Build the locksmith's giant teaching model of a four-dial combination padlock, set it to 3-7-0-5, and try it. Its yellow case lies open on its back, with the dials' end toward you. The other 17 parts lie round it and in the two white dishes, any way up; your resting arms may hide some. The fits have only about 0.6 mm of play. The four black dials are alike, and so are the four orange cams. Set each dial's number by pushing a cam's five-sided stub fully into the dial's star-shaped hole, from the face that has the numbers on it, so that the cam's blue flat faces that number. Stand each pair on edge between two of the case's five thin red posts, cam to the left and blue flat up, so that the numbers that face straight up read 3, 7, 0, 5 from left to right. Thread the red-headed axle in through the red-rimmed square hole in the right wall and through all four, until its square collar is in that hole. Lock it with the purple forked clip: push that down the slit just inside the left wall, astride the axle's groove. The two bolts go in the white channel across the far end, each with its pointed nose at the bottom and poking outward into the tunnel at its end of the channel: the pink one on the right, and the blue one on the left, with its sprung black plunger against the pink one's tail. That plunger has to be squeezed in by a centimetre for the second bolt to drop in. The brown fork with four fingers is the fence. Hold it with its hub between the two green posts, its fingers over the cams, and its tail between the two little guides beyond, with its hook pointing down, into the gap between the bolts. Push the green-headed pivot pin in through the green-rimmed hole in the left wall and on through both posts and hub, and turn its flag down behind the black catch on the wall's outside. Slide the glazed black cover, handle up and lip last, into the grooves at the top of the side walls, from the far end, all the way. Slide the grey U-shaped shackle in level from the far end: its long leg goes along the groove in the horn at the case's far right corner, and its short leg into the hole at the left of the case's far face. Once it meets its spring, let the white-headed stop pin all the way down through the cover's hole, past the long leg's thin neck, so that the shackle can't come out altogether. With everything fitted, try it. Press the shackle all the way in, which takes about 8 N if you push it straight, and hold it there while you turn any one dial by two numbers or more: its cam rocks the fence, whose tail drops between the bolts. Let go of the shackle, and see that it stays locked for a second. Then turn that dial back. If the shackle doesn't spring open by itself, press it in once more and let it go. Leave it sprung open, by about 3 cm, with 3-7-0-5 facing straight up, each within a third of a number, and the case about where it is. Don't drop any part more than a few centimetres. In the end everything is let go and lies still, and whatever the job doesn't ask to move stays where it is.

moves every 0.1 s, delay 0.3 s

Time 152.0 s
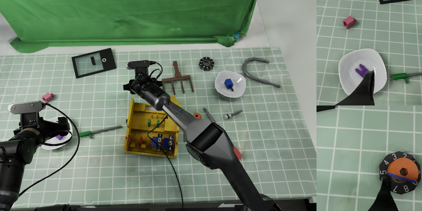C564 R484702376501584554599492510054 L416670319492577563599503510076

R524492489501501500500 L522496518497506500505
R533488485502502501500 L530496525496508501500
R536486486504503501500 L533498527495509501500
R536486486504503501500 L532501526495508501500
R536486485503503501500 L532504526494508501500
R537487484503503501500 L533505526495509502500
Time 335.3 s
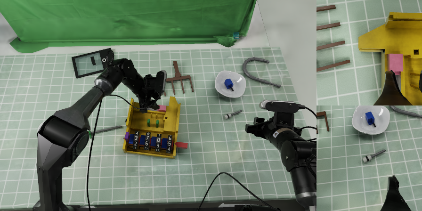C564 R580667325514574565599490491040 L498694347549587497488503401035

R497512539500492500500 L476495495502483498500
R497512541500492500500 L476495494502482497500
R497512541500492500500 L477495495501482497500
R497513541500492499500 L476495495501482497500
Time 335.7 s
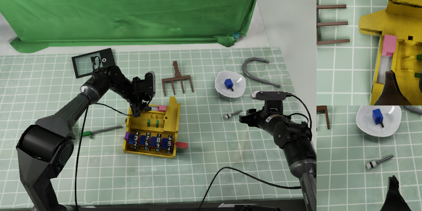C564 R579676336508578562600490499040 L489692345549587507505505400035

R497513541500492499500 L475494494501482497500
R497512540499493499500 L476495494501483497500
R496513540499492500500 L475495494501482498500
R496514541499492500500 L474495494501482498500
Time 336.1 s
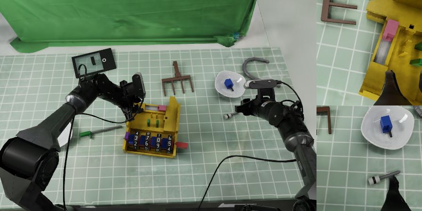C564 R577682348502580560599491509040 L481689342548586517524506403035

R495514538499492500500 L475495494502482498500
R495514538498492500500 L473495494502482498500
R495514539498491500500 L471496494502482499500
R494513536498492500500 L473496494502483499500
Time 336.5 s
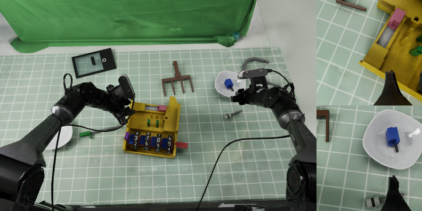C564 R576688360498581558598491516040 L474687340546585526539506408035

R494513533498492500500 L469495493502481499500
R494513532498492500500 L465494492502478498500
R494507522498494501500 L461493490502476498500
R495502511499496501500 L460492490502475498500
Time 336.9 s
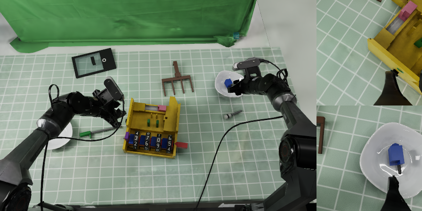C564 R575695373493583556597491525040 L464684336541583537558507419035

R495497503 L460492490502475498500
R496496502 L459492490502475498500
R497496501 L459493489502475498500
R497496501 L460493488502476498500
